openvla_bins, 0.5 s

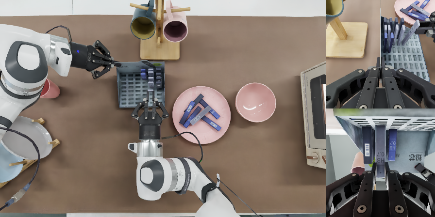R -44 -51 765, 1 -98 22, -100 0 2, 17. L -161 -156 748, 77 6 63, 2 99 -12, 3. Camera 854, 0 -12 -99

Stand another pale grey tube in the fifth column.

128 128 128 128 127 128 0 128 128 128 128 128 128 0
